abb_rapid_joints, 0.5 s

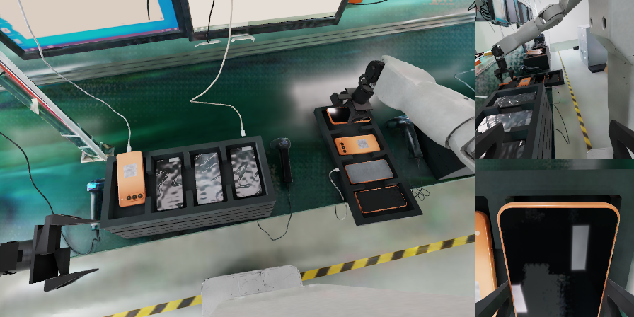R joints -47 -43 59 49 16 1 70, 667 -444 60, 0 11 -99, 100 0 0, 75. L joints 62 98 -109 -111 68 -54 66, 266 332 311, 0 -100 0, -99 0 -17, 89. Torso joints -205. Base. Head -9 63. Camera 168 49 803, 45 -6 -89, -15 -99 -1
T_ROB_R: MoveAbsJ [-47.3,-43.2,59.0,49.0,16.3,1.0,70.1], vmax, fine, tool0;
T_ROB_R: g_MoveTo 75.1;
T_ROB_L: MoveAbsJ [61.7,97.8,-109.1,-110.8,67.5,-54.3,66.3], vmax, fine, tool0;
T_ROB_L: g_MoveTo 88.9;
Set_torso [-205.0];
Set_base [0.0,0.0,0.0];
Set_head [-8.6,63.1];

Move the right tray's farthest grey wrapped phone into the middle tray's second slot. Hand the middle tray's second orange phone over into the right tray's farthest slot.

T_ROB_R: MoveAbsJ [-47.3,-42.6,59.0,47.9,16.5,2.3,69.2], vmax, fine, tool0;
T_ROB_R: g_MoveTo 34.7;
T_ROB_L: g_MoveTo 90.0;
